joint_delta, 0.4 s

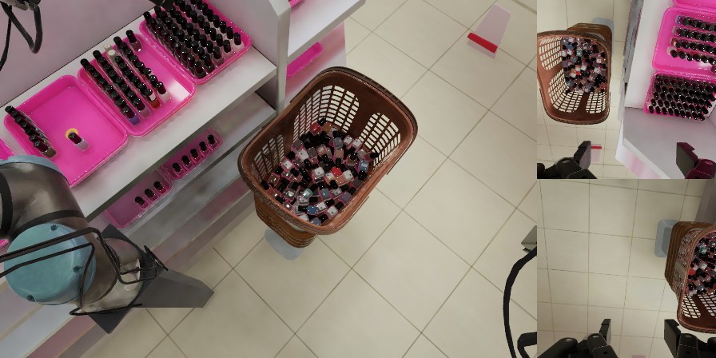R joints 76 -117 118 -111 -86 -12, 406 -253 322, 35 -1 -94, 3 100 -1, 59. L joints 71 -127 113 -104 -81 -15, 372 361 419, 49 -1 -87, 3 100 1, 87. Camera 154 -4 750, 28 22 -94, 60 -80 -1

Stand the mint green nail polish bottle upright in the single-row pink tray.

R733717481406435738479
